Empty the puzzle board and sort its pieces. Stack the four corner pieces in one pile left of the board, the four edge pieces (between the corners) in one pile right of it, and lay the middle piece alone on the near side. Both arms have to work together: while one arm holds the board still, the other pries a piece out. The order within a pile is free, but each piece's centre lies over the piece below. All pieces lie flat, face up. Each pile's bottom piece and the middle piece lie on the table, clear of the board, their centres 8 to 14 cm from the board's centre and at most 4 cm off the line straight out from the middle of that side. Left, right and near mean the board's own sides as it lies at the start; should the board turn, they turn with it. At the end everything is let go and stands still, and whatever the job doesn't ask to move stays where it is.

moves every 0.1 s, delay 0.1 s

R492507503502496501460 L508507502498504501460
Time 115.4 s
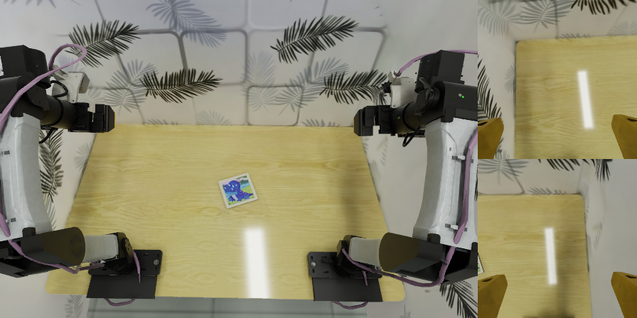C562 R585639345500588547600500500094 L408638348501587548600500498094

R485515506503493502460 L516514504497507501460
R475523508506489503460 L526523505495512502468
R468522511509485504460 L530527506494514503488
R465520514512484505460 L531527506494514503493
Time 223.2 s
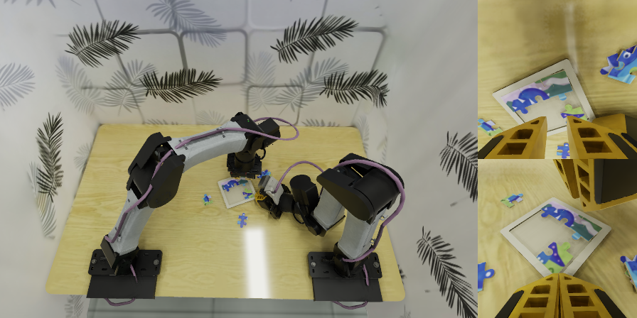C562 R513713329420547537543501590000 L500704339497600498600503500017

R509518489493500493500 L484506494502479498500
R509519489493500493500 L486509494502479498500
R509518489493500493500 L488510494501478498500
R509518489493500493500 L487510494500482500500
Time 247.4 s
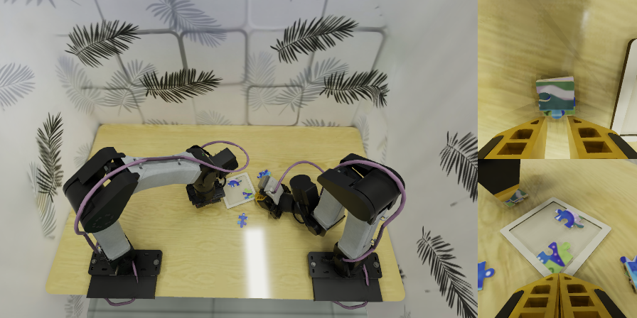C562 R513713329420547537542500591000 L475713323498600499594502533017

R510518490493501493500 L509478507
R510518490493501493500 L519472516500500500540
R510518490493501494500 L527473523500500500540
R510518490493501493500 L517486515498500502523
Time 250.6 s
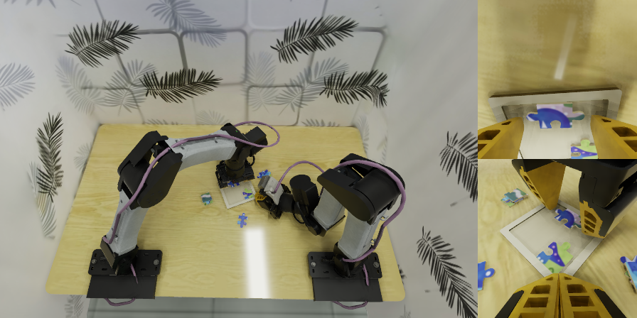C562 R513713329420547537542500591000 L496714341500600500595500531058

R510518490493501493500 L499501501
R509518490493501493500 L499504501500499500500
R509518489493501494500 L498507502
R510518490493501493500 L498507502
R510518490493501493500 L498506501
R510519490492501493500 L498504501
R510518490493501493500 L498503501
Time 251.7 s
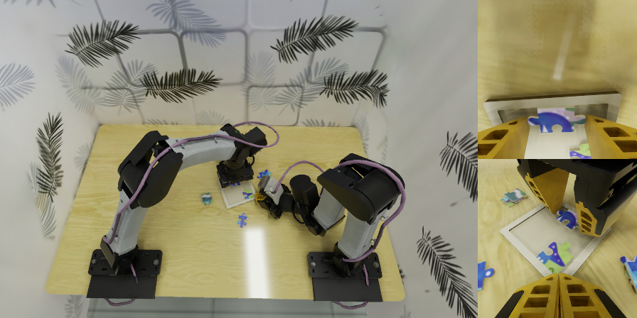C562 R513713329420547537542500591000 L497715341501600500595499532048

R510519490493501493500 L497503500500499501495
R510518490493501494500 L497503500500499501495
R510518490493501494500 L497503500500499501505
R510518490493501493500 L497503500
R509518489493501493500 L497503500
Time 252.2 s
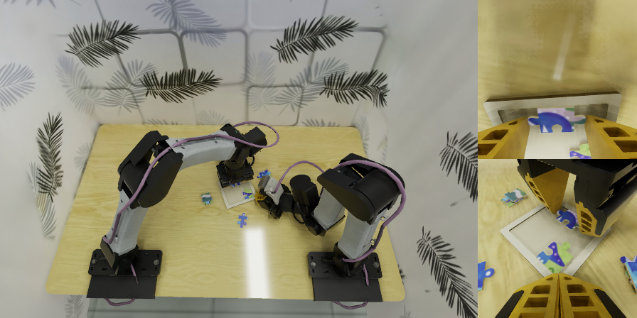C562 R513713329420547537542500591000 L497715341501600500595499532048

R509518489492501493500 L497503500
R510518490492501493500 L497503500
R510519490493501493500 L497503500
R510518490493501493500 L497503500
R509518489493501494500 L497503500
R510518490493501494500 L499498500
R510518490493501494500 L500493500
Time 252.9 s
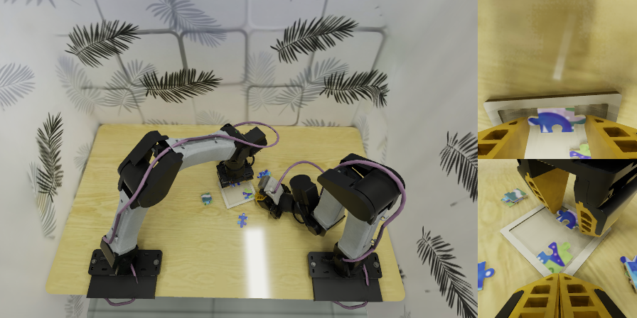C562 R513713329420547537542500591000 L497715341501600500595499532048

R510518490493501493500 L500487500
R509518489492501493500 L500481500
R509518489492501493500 L501481501
R510519490492501493500 L502483502
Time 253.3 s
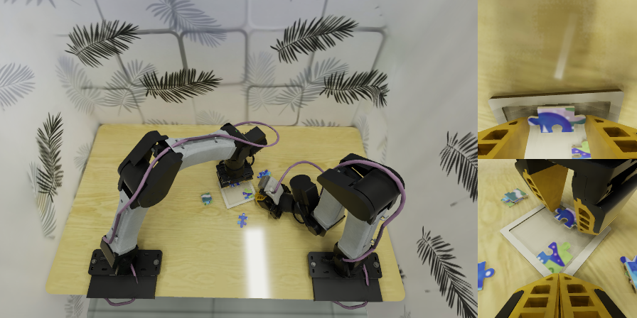C562 R513713329420547537542500591000 L496714341500600499595501532048

R510518490493501493500 L501486501
R510518490493501493500 L501488501
R509519489492501493500 L502488502
R510519490492501493500 L503488503
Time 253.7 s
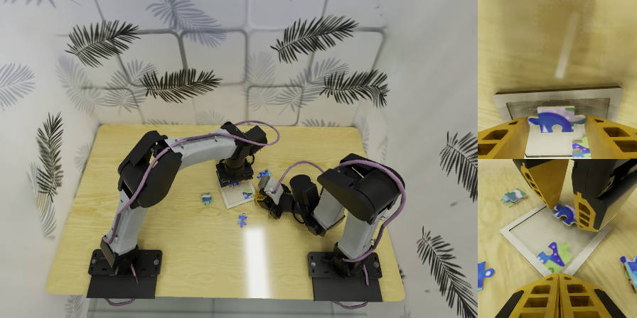C562 R513713329420547537542500591000 L496713340499600498595502532048

R510519490492501493500 L503489503
R510518490493501493500 L501492501
R509519489493501493500 L500494500
R509518489493501493500 L500495501
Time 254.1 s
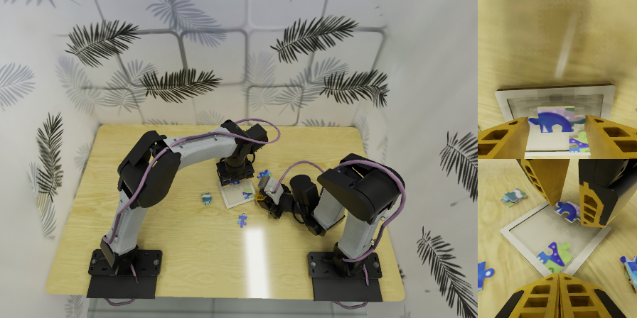C562 R513713329420547537542500591000 L496712341499600499595501533048

R510518490493501494500 L500497501
R510518490493501493500 L500500500
R510518490493501493500
R509518490493501493500
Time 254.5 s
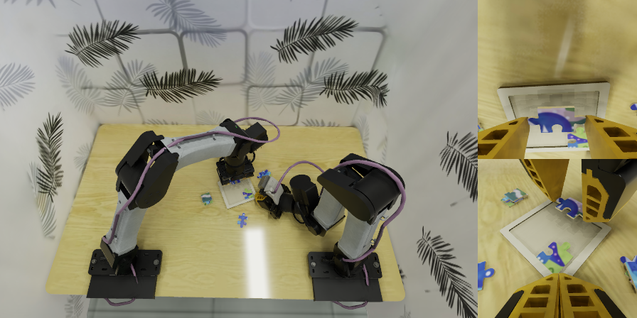C562 R513713329420547537542500591000 L497710341500600500594500533048

R510518490492501493500 L505494501
R510518490493501493500 L510487503
R510518490493501493500 L522483507
R509518490493501494500 L531487509
R510518490493501494500 L536501507498500502500
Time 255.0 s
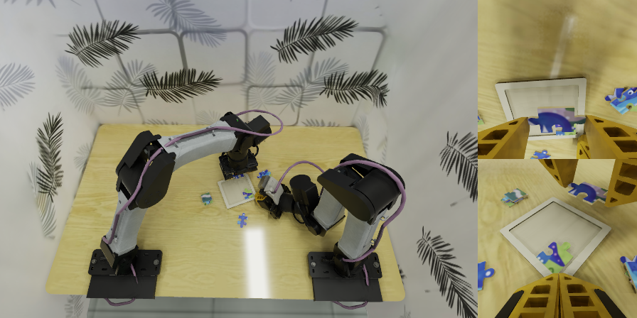C562 R513713329420547537542500591000 L503701346505600504594494533048

R510518490493501493500 L536515503495499505500
R509518489493501493500 L520521499494499507500
R509518489492501493500 L518522499494499506500
R510518490492501493500 L515520499495499506500
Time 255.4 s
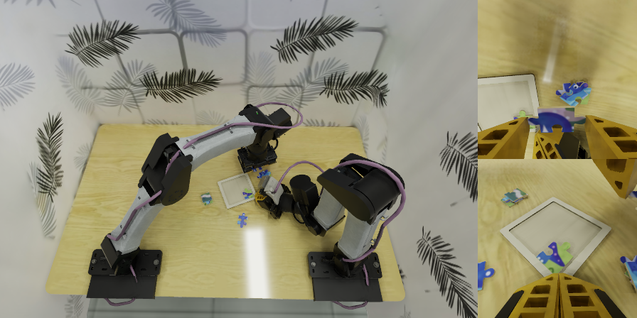C562 R513713329420547537542500591000 L514701348505600504594494533048

R510518490492501493500 L517519501496499505500
R510519490493501493500 L514525499496499505500
R509519489493501494500 L508529495495499506500
R509518489493501494500 L505529495495500506500
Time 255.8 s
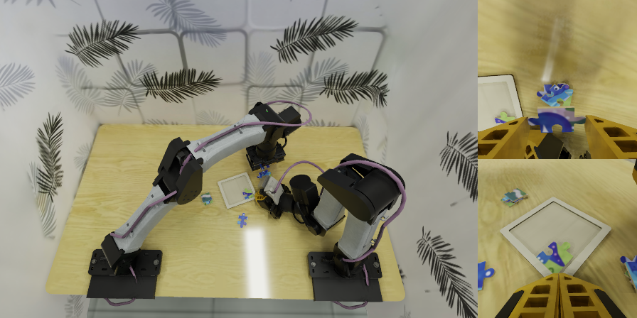C562 R513713329420547537542500591000 L521702350505600504594494534048

R510518490493501494500 L502529496496500505500
R510518490492501493500 L499528496496500504500
R510518490492501493500 L498528495497500504500
R509518489492501493500 L499528496497500504500
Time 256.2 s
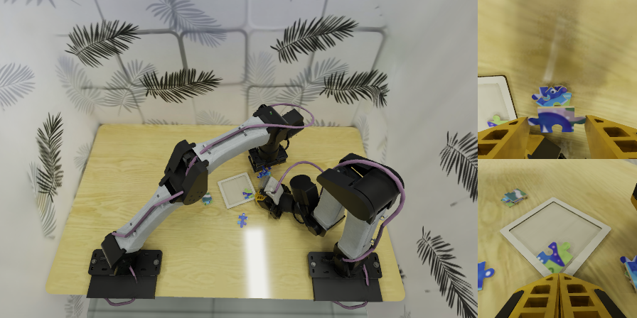C562 R513713329420547537542500591000 L521705350503600502594497535048

R509518489492501493500 L500527497498500502500
R509518489492501493500 L502527498
R510518490492501493500 L501526498
R510519490493501493500 L504518500
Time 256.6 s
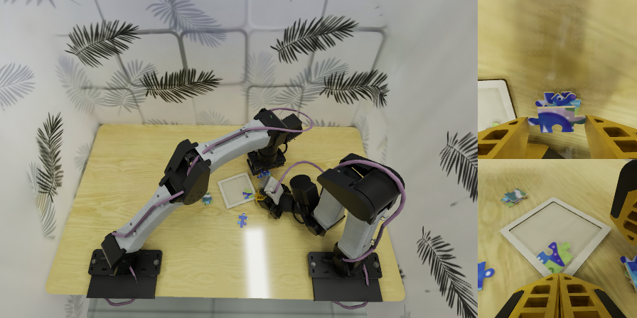C562 R513713329420547537542500591000 L520709349500600500594500535048

R510518490493501493500 L505514500
R509518490493501493500 L503514499
R510518490493501493500 L502514499
R510519490493501493500 L502514498
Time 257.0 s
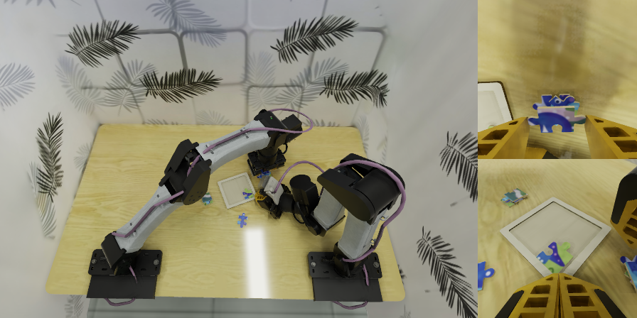C562 R513713329420547537542500591000 L521710349502600501594498535048

R510518490493501493500 L501513498
R510518490493501493500 L500513497
R510518490493501493500 L499512497498500502500
R510518490493501493500 L499509498
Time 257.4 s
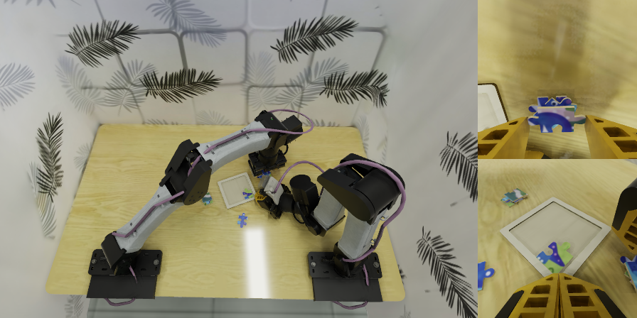C562 R513713329420547537542500591000 L521712349501600501594498535048

R510518490493501493500 L499505499
R510518490493501493500
R510519490493501493500 L501495500
R509518490493501493500 L501495500
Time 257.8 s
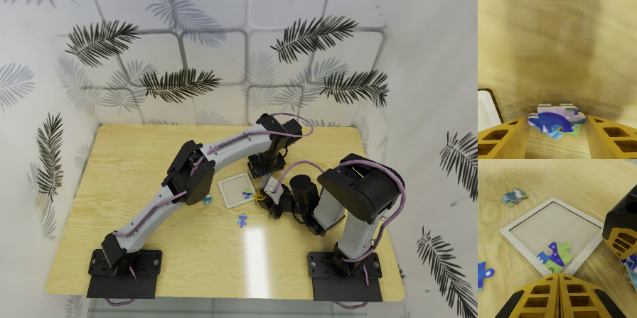C562 R513713329420547537542500591000 L521714349500600500594500535048

R510518490493501493500 L501495500
R510518490493501493500 L501495500
R510518490493501493500 L501495500
R510518490493501493500 L501495500
R510519490493501493500 L501496500
R510518490493501493500 L500497500
R510518490493501493500
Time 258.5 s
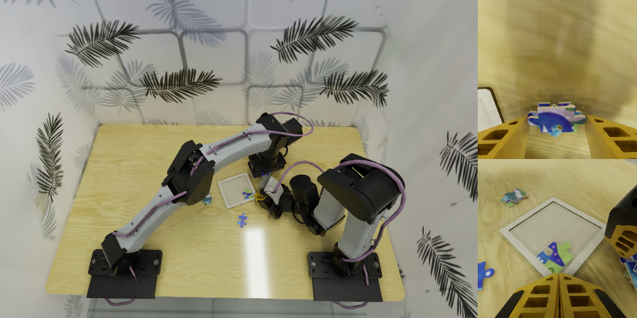C562 R513713329420547537542500591000 L521713349500600500594500535048

R510519490493501493500
R510519490493501493500
R509518490493501493500 L499499500500500500514
R509518490493501493500 L499499500500500500511
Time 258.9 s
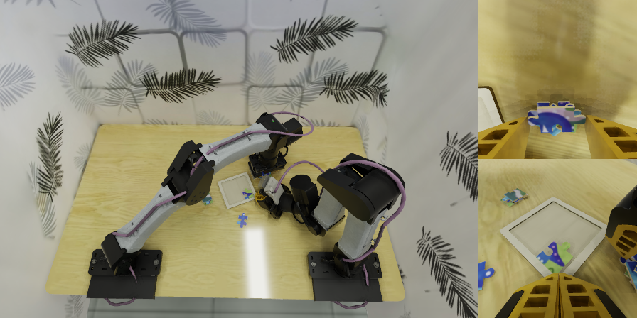C562 R513713329420547537542500591000 L521713349500600500594500535049

R510518490493501493500 L499499500500500500507
R510518490493501493500
R510518490493501493500
R510519490493501493500
R510519490493501493500 L497489497
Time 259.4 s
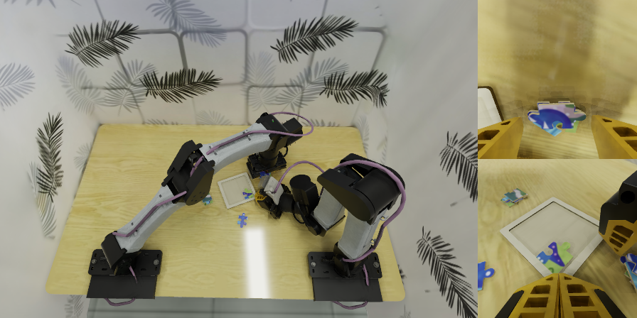C562 R513713329420547537542500591000 L521713349500600500594500535059

R510518490493501494500 L494479494
R510518490493501493500 L486473488498499499460
R509518490493501493500 L481469483496498496460
R509518489493501493500 L477474479491496493477
